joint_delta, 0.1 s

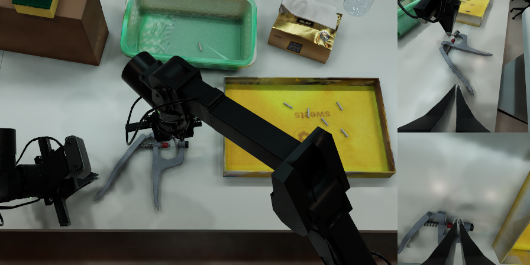R joints 45 139 119 -68 4 36, 347 39 27, 9 2 -100, 16 -99 0, 3. L joints 3 81 30 -17 47 65, 255 188 34, 26 -72 -64, -94 -33 -1, 0. Camera 3 3 850, 39 -2 -92, 0 -100 2

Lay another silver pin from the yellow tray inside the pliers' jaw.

R500510493514500494497
